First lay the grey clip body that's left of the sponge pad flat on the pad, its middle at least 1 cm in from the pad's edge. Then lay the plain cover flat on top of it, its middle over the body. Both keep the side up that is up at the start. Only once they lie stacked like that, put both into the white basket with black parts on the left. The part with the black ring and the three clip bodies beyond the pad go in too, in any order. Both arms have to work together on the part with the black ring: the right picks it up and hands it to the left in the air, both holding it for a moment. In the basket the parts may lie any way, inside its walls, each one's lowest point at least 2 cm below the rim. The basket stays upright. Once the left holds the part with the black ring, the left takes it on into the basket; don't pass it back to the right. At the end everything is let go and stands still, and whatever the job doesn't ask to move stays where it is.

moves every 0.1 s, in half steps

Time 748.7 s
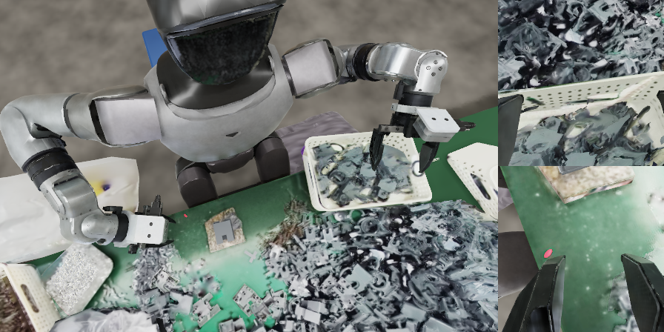C574 R464654260557582497494500400034e418603301 L572626287492558419400497507082e555624344

R437498486496518501500
R437498488495518503500
R429500492499520502500
R422502496499522502500
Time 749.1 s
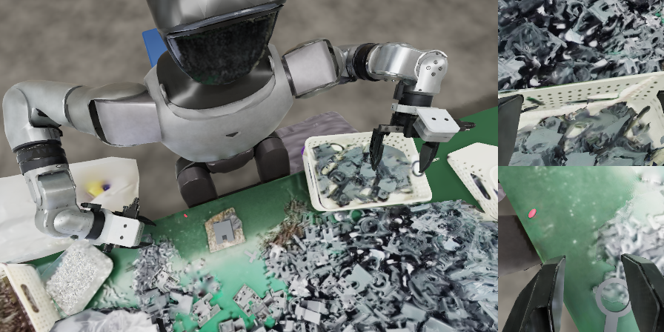C574 R453654258556582489482499402034e418602307 L572626287492558419400497507082e555624344

R433500495499518502500
R445500496499516502500
R451500498499514502500
R458500500501514502500
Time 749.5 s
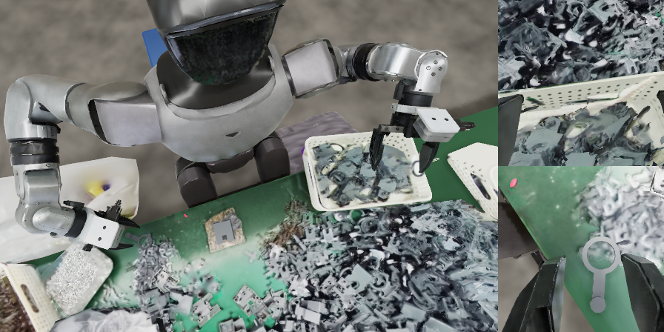C574 R445655258555582484475498403034e419602310 L572626287492558419400497507082e555624344

R463500499501512502500
R468500501502510501500
R472500502502508501500
R475500501500508500500
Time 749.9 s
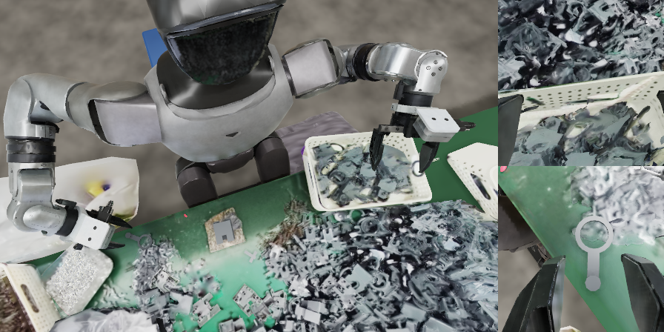C574 R440655258554582482471498404034e419603310 L572626287492558419400497507082e555624344

R475498499500508500500
R475498499500508500500
R482496499500506500500
R487496500
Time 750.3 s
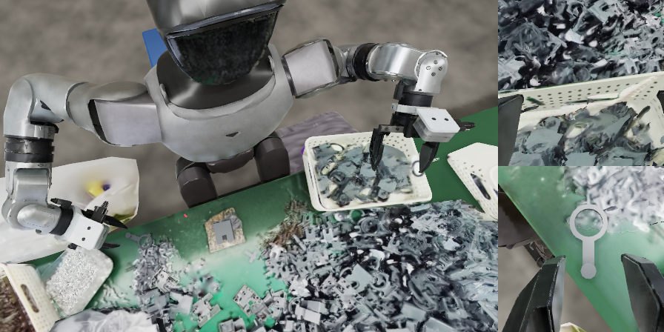C574 R438655257553582481468498405034e419603311 L572626287492558419400497507082e555624344

R492496500
R494496500
R494498500
R494496500
R493498502
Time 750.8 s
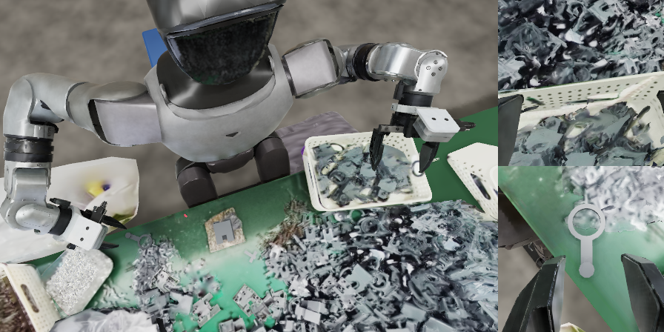C574 R437655257553582480468498405034e419603311 L572626287492558419400497507082e555624344

R495500503
hold
hold
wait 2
R501530502
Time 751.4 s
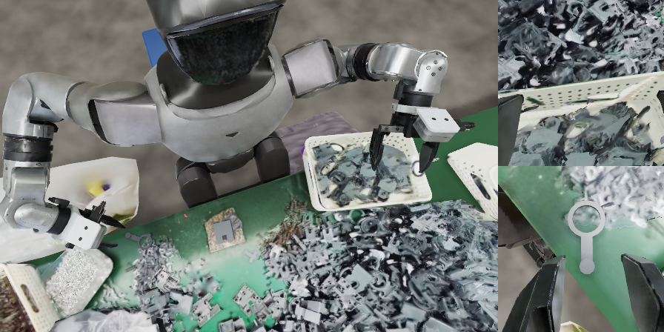C574 R437655257554582479467498406034e419603311 L572626287492558419400497507082e555624344

R503558503
R504558507
R502548509503496503500
R500540506
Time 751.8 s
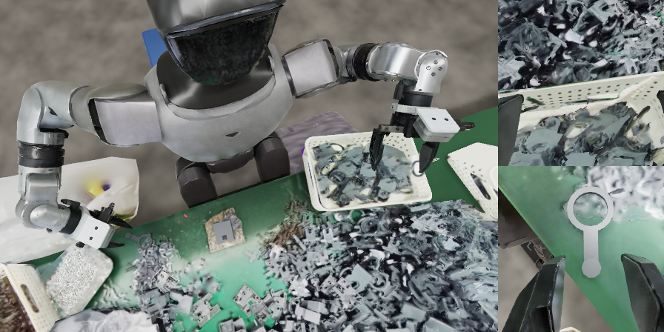C574 R437663258554582480467498406034e421607310 L572626287492558419400497507082e555624344

R501532504
R500522506
R501512504501498502466
R502506501499498502466
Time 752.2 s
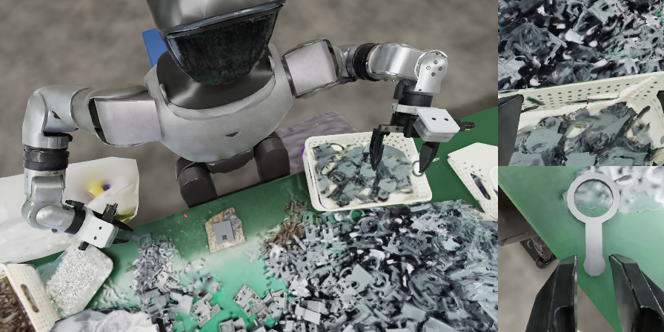C574 R437666258553582480467499406015e421609309 L572626287492558419400497507082e555624344

R502504501499498502481
R504504501500498500490
R504504501500498500490
R504502501502498501490
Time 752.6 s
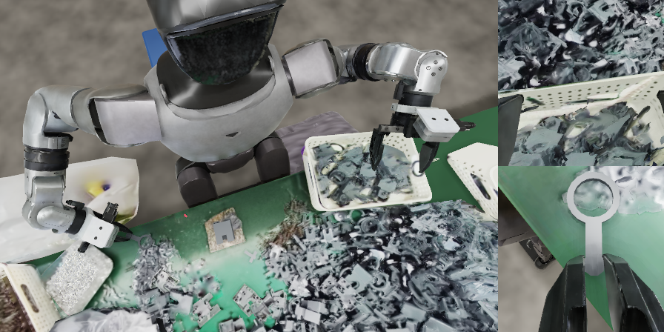C574 R437666258554582480467498405011e421609309 L572626287492558419400497507082e555624344

R502480501
R502456501
R501438498
R500430492
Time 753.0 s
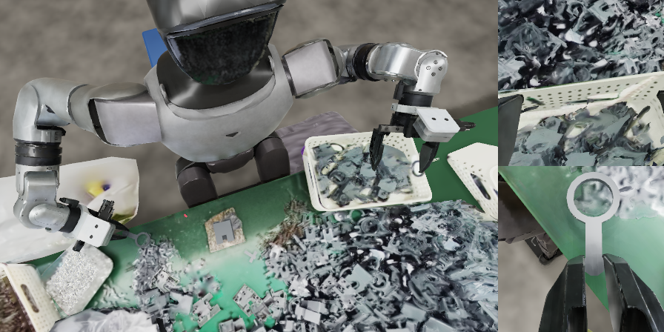C574 R437662259553583482468500405011e420606310 L572626287492558419400497507082e555624344

R500452492
R500472492
R500488494
R499494496
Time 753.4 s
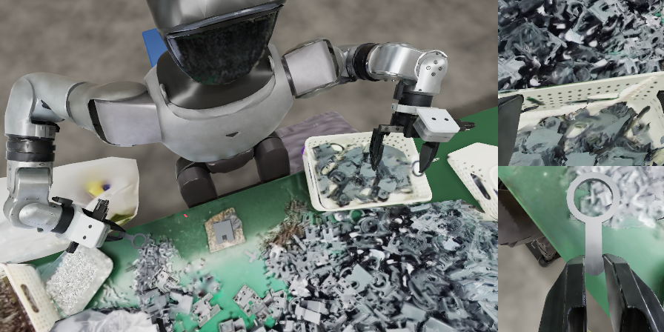C574 R437656258553583481468499405011e420603311 L572626287492558419400497507082e555624344

R499494498
R499494498
R499496498
hold
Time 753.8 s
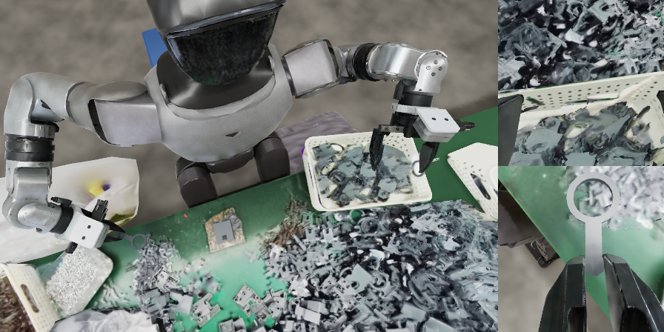C574 R437656258553583481468499405011e419603311 L572626287492558419400497508082e555623344

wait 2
L497500497500504500500e502500499
L491502489500512500500e505498497
L479504479501526498500e511496493
L467506471501542498500e515494490
L452506465498554499500e519492487
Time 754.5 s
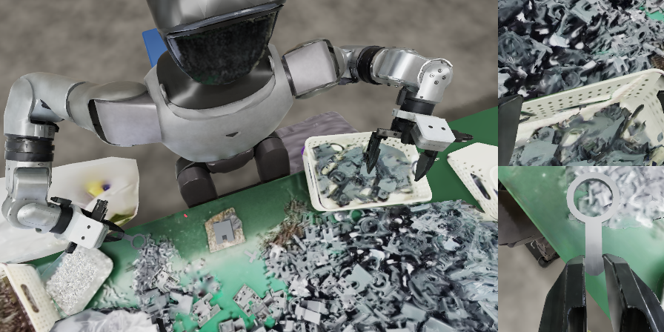C574 R437656258553583481468499405011e419603311 L569627284480558421403499523082e557623343

L444508465498562499500e521490485
L437510467498566501500e524488482
L437512473496568501500e524488482
L437514479495568503500e522488482
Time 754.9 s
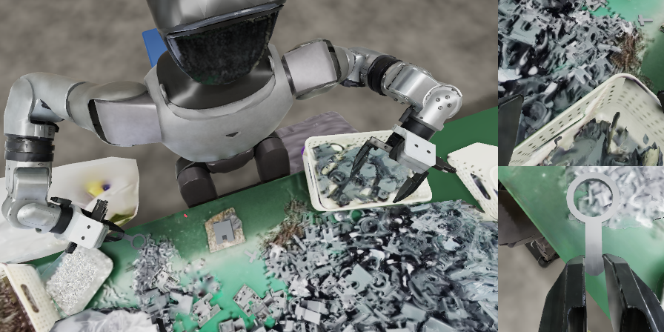C574 R437656258553583481468499405011e419603311 L560629279452558434419499558082e561621340

L441514489494564505500e522486482
L445514494494558505500e520486483
L454512501494550505500e517488484
L462508501494542505500e515490486
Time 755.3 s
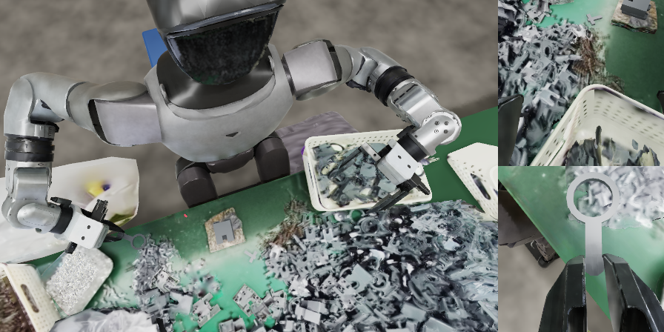C574 R437656258553583481468499405011e419603311 L552632278432556452442499581082e564618337

L472504502494532505500e512492489
L483500501495522503500e509494492
L491496502498512501500e504498495
L496494499498506501500
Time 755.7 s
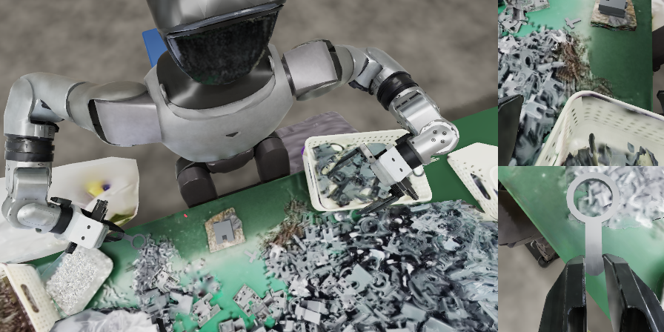C574 R437656258553583481468499405011e419603311 L550633279426554460452499588082e565617336

L498494499
L499494498
L499494498
L499494498
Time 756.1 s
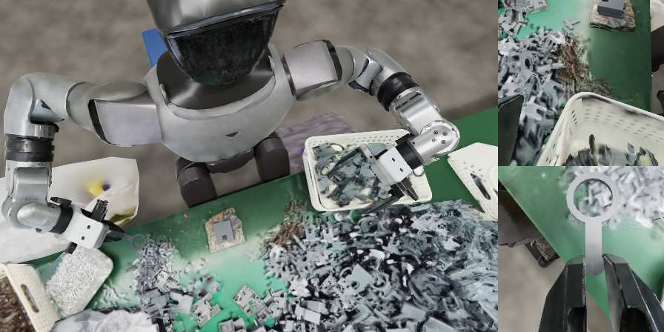C574 R437656258553583481468499405011e419603311 L550633279426554460452499588082e565617336

L498496499
hold
hold
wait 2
R529490502498494499490
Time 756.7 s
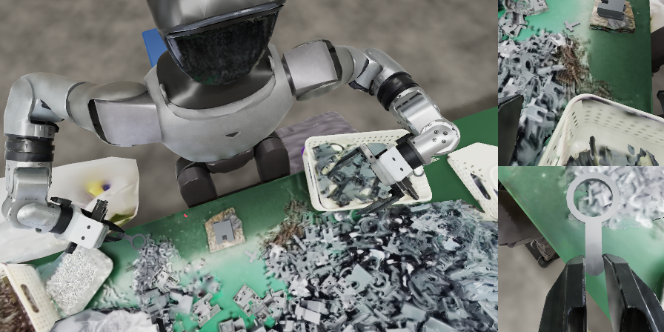C574 R438656258553583481468499405011e419603311 L550632279426554460453500588082e565617336

R557482504499488498490
R561482506499488498490
R565482507499486496490
R572482511501486496490
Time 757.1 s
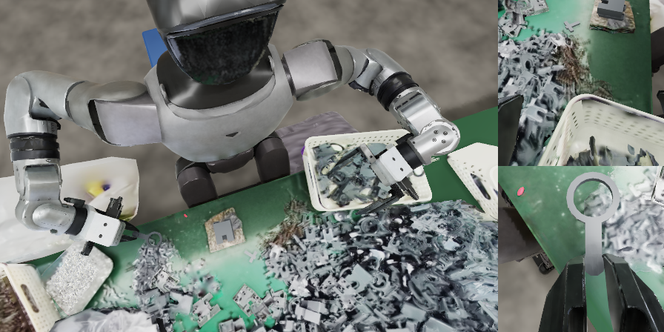C574 R448652259556581484477497403011e419602311 L550632279426554460453500588082e565617336

R581480514501482496490
R559486511501488496490
R559486511501488496490
R567486512503486497490
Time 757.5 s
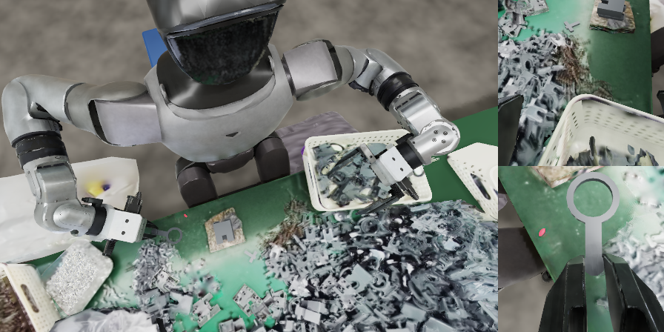C574 R459649259558580489485497401011e418601308 L550632279426554460453500588082e565617336

R583482514503482497490
R558490515505490497490
R558492517505490497490
R566492517505488497490
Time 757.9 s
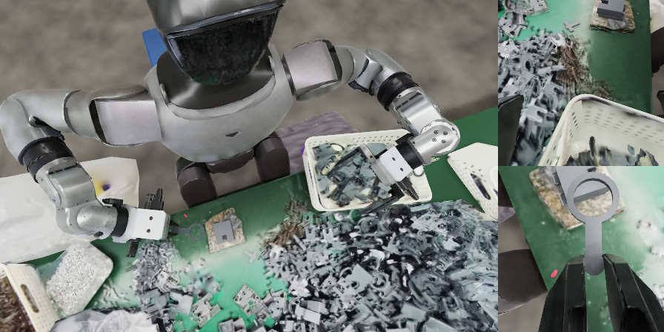C574 R469646260560580493492497400011e418602302 L550632279426554460453500588082e565618336

R580488518504482495490
R554496522507488498490e503500447
R554500522509488498490e507500440
R565496521507486498490
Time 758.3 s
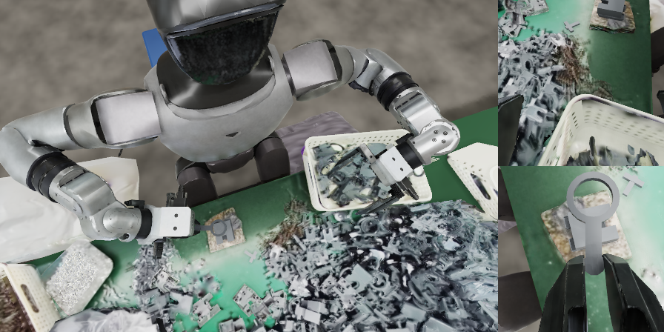C574 R483643261563578498503495400011e419604289 L550632279426554460453500588082e565618336

R581492522507484496490
R550504527510488501490
R546510528512488503490
R556506523510486503490
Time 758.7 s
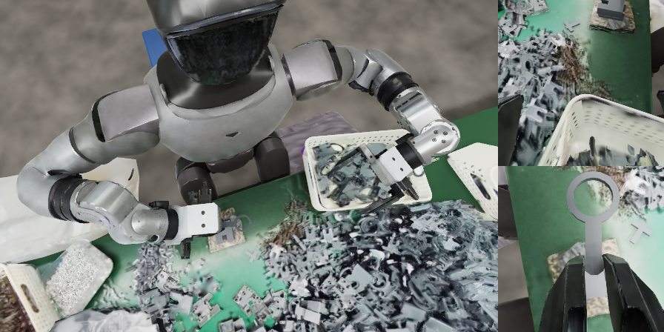C574 R493641262565576504510496401011e424609277 L550632279426554460453500588082e565618336

R575498520506482502490e579530409
R544508521507488506490e552506438
R542512521508488509490
R558506517507484504490
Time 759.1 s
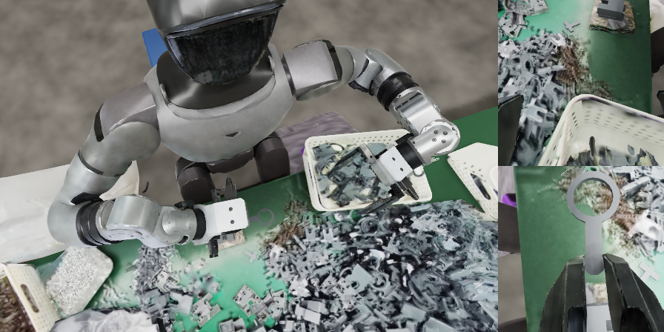C574 R507639265566575512520497402011e437613263 L550632279426554460453500588082e565618336

R578498513504480501490
R546508507503488505490
R548508508501488502490e547484468
R559502505498486501490e551478467
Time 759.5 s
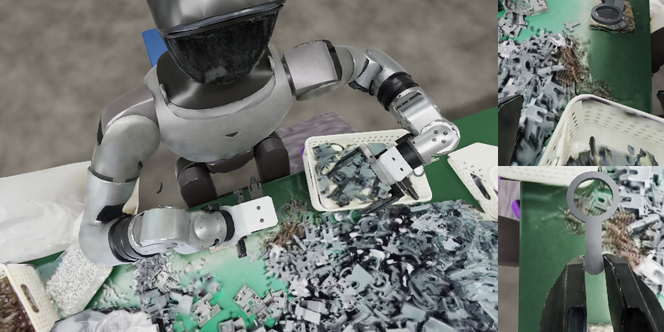C574 R517639266564575518529498404011e449615256 L550632279426554460453500588082e565618336

R572496511501484498490
R559500513502486499490
R545502503500490500490
R540500499496492499490
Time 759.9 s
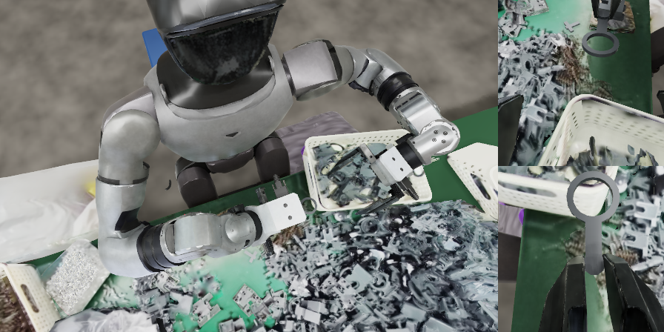C574 R526638268563573525536500407011e458613252 L550632279426554460453500588082e565618336

R535498500496492499490
R531496501496492499490
R527496500496494499490
R523496500497494497490
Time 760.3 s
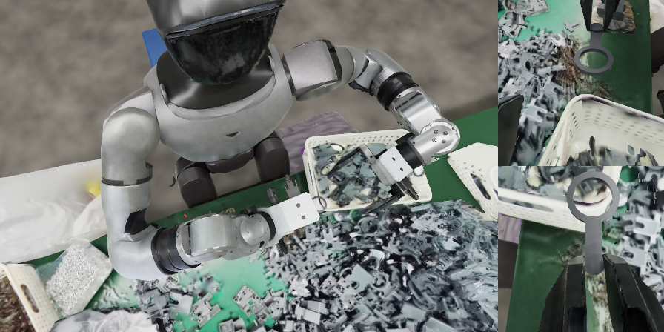C574 R531639268562573527539501408011e463611251 L550632279426554460453500588082e565618336

R523496500497494497490e515484492
R523494500495494496490
R523494500496494499490
R514496502
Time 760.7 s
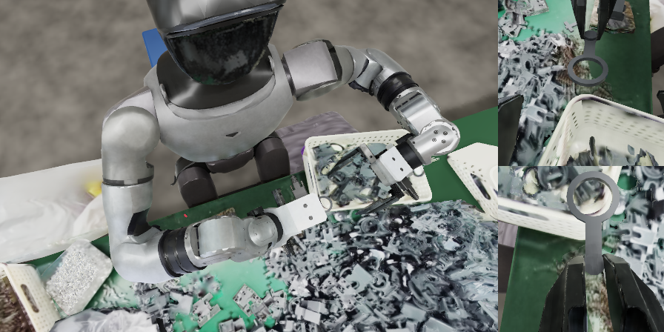C574 R534639268562573528541500409011e464610250 L550632279426554460453500588082e565618336

R510496501
R506494502
R506494502
R506494502
R506494500
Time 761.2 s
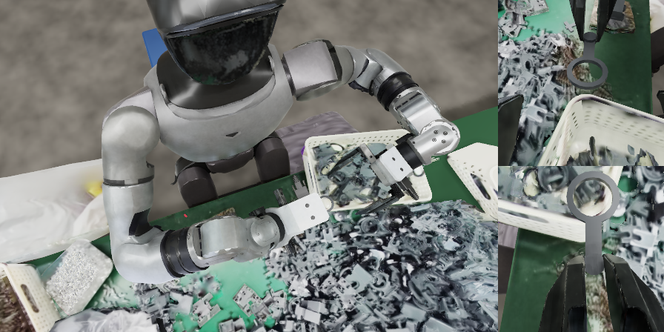C574 R535638268562573528541500409011e465610250 L550632279426554460453500588082e565618336

R506496500
hold
hold
hold
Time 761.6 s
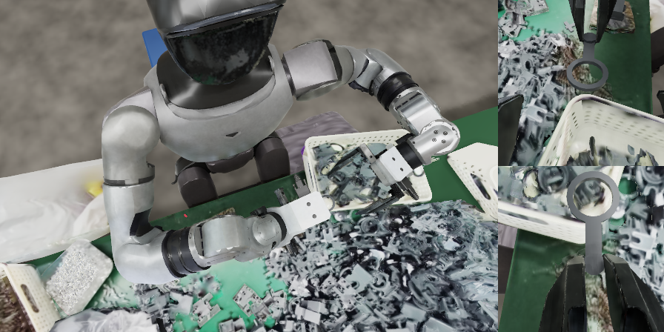C574 R535638268562573528542499409011e466609250 L550632279426554460453500588082e565618336

hold
hold
L493506496500500500473
L488510492500500500473
L484512491500500500485
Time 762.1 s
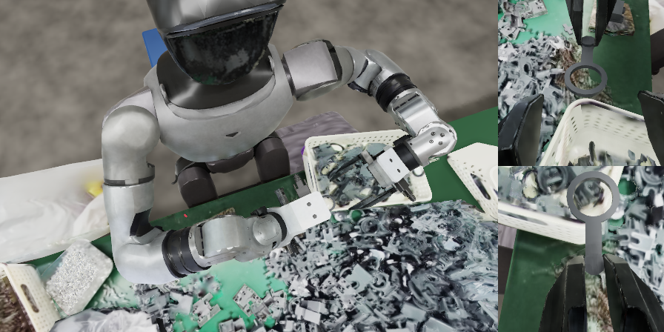C574 R535638268562573528542499409011e466609250 L548633278425553460453500588057e565618336

L484514491e508480509
L486514492e512474510
L483510493
L484506491
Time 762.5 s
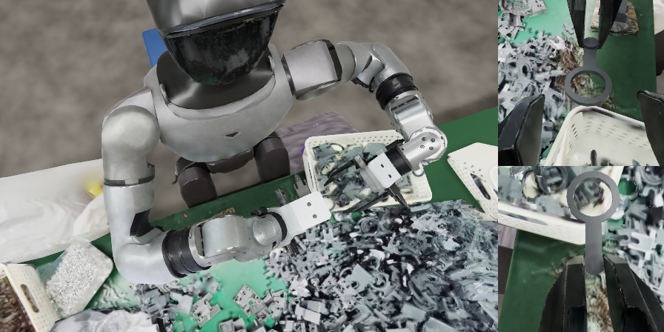C574 R535638268562573528542499409011e466609250 L546635277426554460452500588056e566615336

L487508494
L491506495e508484502
L493506496e508480502
L490504497
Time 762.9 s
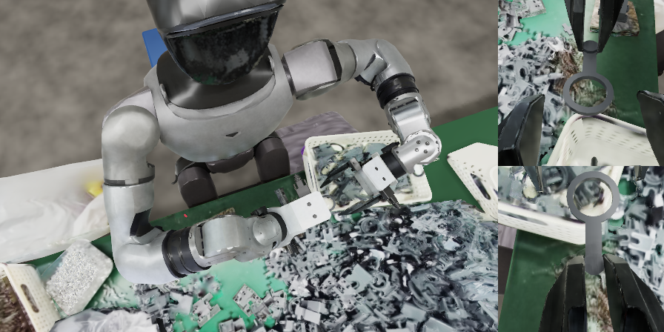C574 R535638268562573528542499409011e466609250 L544636276426554460453500588056e567613336

L493504496
L493506496
L493506496
L493506496
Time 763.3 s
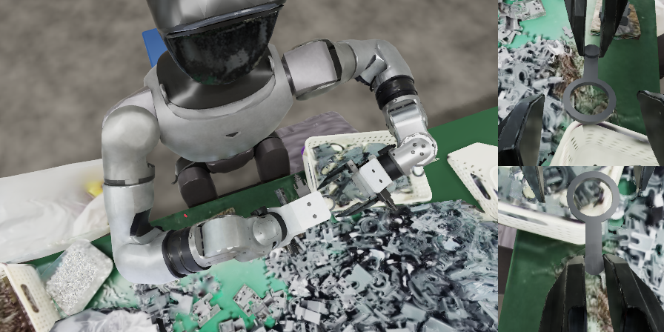C574 R535638268562573528542499409011e466609250 L543637275425553460453500588056e567613336

L493506496
L493506496e504492499
L495508496e504492499
L492506498
